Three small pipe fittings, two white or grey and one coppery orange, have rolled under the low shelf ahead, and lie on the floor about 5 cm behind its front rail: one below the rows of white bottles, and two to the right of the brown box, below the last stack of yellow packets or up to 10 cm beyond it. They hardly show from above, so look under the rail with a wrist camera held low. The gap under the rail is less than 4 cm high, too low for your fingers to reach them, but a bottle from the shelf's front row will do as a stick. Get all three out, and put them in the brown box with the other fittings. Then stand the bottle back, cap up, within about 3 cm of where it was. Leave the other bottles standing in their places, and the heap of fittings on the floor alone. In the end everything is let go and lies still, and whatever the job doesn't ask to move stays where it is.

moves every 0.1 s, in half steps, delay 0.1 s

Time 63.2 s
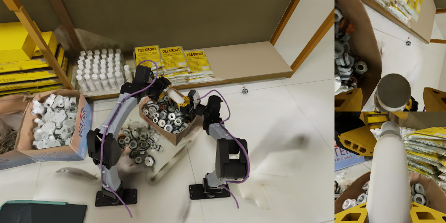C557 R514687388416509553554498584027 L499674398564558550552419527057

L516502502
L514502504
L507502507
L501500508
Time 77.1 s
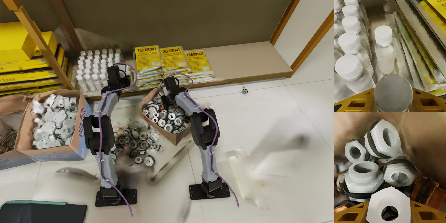C557 R499721415479584549591499541031 L438692437507548588600499493026

R506498503
R506498501
hold
R502498500500500500527
R500498500500500500527
R500498500500500500524
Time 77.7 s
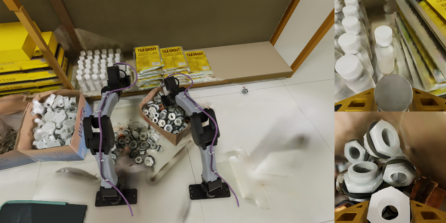C557 R499721415479584550591499541045 L438692437507548588600499493026

hold
hold
hold
hold
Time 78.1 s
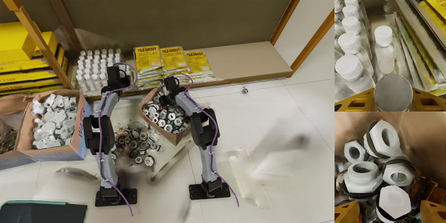C557 R499721415479584550591499541057 L438692437507548588600499493026

R500464498
R500430498
R501402496
R503394490
R558438492497508495500
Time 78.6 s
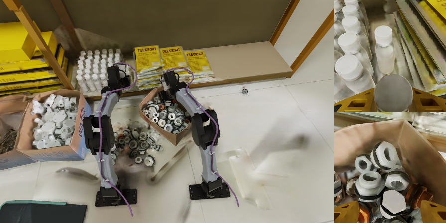C557 R498709417478582553591498541057 L438692437507548588600499493026

R609486500497518495500
R651526506497526493500
R663542515501528494500
R650538528509524495505
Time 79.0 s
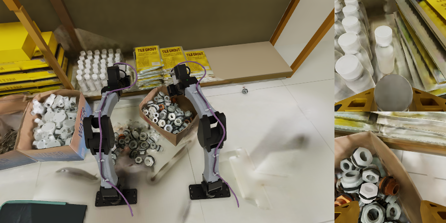C557 R515701418484581556596498530057 L438692437507548588600499493026

R636526536515520496505
R632520539519520495500
R634520539521520495500
R634526539521520495500
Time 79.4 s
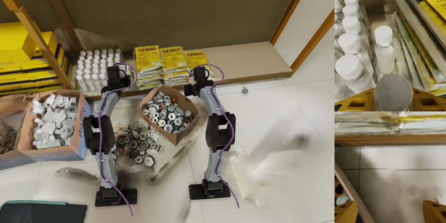C557 R540705422495579561599496513061 L438692437507548588600499493026

R636532540521520495500
R634538539521520495505
R633548541521520497505
R631562543519518497505
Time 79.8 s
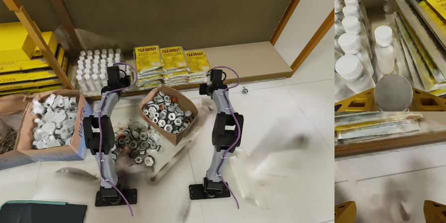C557 R564706426507573568600495496065 L438692437507548588600499493026

R631576545517518496500
R631596543512518498500
R629604541508518499500
R630600539510518499500
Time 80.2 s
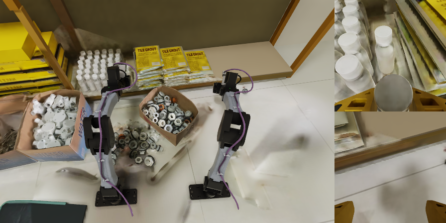C557 R588710431519565574598494480068 L438692437507548588600499493026

R631586543514518500500
R634568550518520499505
R636558554522520499505
R628558549520520499500
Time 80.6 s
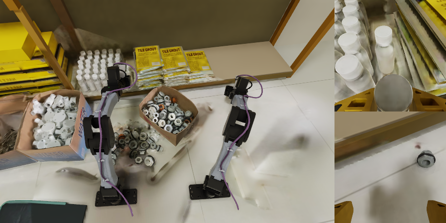C557 R610720434530562573594494466071 L438692437507548588600499493026

R619566543518520501500
R588564533512514502500
R561560527510510503500
R528552518506504503500
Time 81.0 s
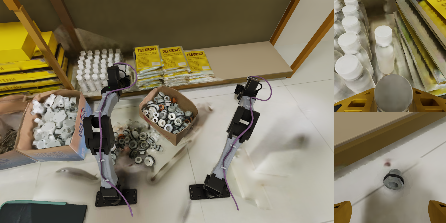C557 R629724439539555574590497456072 L438692437507548588600499493026

R512546516
R504546513
R502548512
R503548510
